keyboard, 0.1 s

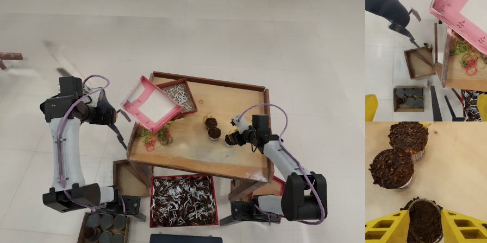R 268 855 443, -37 76 54, 81 -2 59, 30. L -313 661 411, 3 89 45, 100 -1 -5, 94. Camera 957, 2 86 51, 100 -2 0

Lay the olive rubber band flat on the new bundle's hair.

R> f3 x3
